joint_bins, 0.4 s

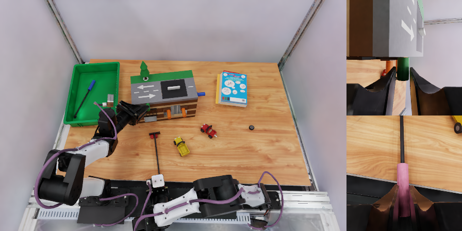R joints 104 129 83 -59 67 101, 55 81 23, 92 12 -38, 16 -98 8, 16. L joints -10 75 21 42 20 -75, 339 151 165, 84 -51 -18, 5 -25 97, 17. Camera -164 19 960, 51 1 -86, 2 -100 0

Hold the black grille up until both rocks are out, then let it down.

129 110 118 135 129 114 0 128 128 128 128 128 128 0
